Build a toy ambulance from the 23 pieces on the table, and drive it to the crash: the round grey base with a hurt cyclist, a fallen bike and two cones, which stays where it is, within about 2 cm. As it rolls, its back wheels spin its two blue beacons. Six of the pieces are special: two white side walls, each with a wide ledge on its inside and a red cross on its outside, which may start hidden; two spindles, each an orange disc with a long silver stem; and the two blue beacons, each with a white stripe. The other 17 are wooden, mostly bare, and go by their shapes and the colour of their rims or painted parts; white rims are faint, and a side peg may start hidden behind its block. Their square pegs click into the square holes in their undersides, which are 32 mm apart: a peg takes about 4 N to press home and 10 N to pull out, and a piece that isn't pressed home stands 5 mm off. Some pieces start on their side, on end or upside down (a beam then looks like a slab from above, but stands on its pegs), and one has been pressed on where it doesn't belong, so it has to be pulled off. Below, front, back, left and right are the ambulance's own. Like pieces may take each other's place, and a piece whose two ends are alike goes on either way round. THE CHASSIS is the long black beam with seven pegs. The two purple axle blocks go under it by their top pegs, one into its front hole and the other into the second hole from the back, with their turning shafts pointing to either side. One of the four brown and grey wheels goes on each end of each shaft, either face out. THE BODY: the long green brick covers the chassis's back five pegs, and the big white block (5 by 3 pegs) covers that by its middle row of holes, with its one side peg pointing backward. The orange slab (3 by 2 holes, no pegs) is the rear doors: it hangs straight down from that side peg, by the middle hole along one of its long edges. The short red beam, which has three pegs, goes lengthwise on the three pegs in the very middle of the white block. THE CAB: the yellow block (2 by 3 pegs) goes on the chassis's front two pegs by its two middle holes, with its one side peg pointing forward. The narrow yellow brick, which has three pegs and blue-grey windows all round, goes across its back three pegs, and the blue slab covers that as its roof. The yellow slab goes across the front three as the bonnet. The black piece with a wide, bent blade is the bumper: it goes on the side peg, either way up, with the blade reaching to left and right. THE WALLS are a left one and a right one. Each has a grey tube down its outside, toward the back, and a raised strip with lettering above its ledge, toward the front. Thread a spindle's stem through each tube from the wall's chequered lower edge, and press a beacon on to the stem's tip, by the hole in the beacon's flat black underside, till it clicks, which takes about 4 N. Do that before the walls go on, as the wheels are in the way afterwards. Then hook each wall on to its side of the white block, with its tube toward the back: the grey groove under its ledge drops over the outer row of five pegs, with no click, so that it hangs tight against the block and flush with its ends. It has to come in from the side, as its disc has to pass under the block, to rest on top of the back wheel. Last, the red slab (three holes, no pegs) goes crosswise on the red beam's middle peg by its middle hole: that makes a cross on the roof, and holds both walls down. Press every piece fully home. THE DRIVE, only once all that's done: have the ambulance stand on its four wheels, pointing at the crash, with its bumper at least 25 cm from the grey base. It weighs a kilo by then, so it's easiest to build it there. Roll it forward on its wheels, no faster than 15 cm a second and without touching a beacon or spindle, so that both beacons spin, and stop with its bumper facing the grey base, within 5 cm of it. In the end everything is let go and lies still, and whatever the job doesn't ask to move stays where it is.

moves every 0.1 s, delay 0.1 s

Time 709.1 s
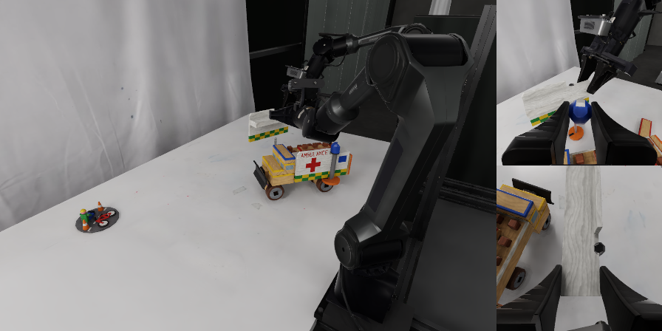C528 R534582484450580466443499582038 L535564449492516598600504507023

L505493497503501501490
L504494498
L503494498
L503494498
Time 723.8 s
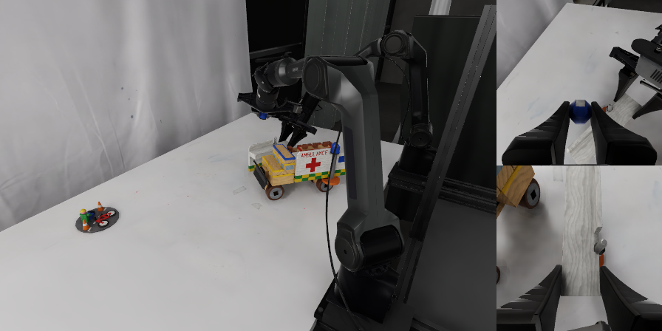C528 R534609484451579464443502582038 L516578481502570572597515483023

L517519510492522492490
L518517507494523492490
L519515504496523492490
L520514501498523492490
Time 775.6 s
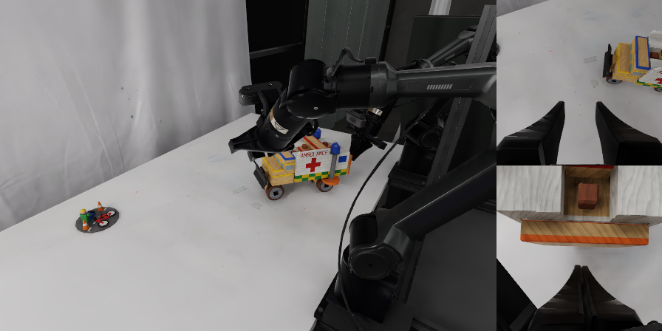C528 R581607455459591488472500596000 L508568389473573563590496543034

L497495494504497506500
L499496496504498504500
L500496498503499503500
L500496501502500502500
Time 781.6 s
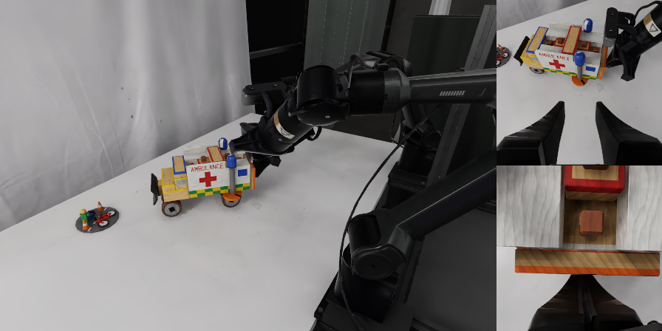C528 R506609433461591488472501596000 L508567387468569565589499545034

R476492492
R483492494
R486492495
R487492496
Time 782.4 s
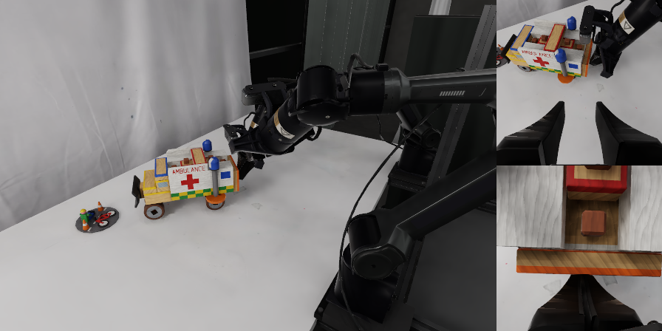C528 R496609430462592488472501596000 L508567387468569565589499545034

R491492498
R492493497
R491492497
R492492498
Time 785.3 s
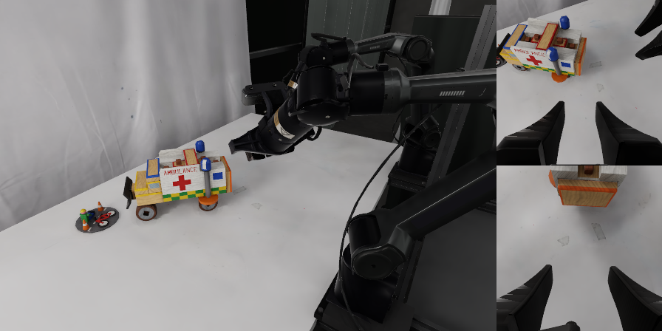C528 R519584435459590488471500596060 L508567387468569565589499545034

R505506504
R505505504
R505505504
R504504503
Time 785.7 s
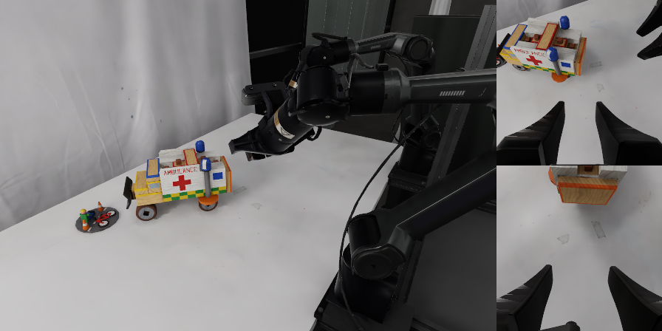C528 R520585436460591488471500596060 L508567387468569565589499545034

R502501501
hold
hold
hold
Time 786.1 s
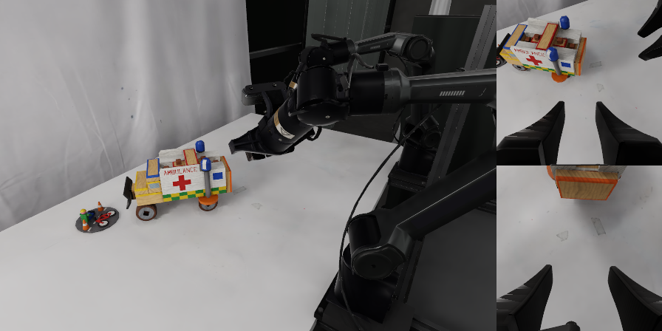C528 R521585436461591488471500596060 L508567387468569565589499545034

hold
hold
hold
hold
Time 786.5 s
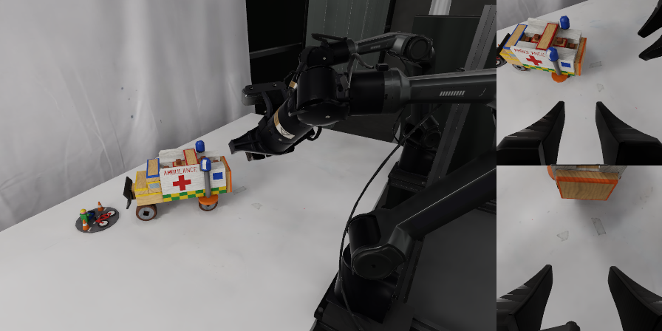C528 R521585436461591488471500596060 L508567387468569565589499545034

hold
hold
hold
hold
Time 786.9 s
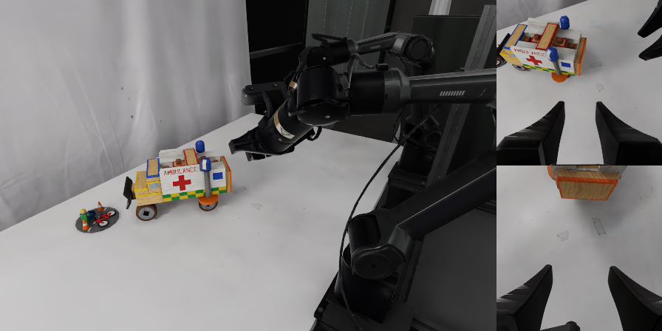C528 R521585436461591488471500596060 L508567387468569565589499545034

hold
hold
hold
hold
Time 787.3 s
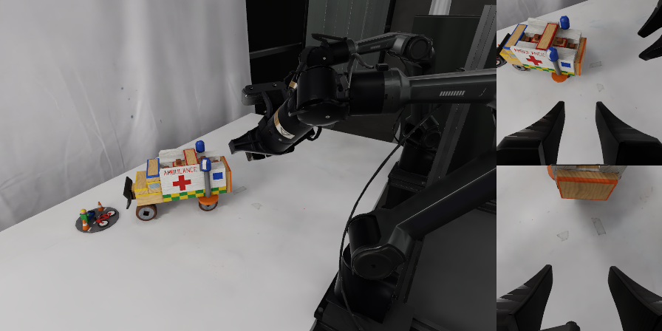C528 R521585436461591488471500596060 L508567387468569565589499545034

done
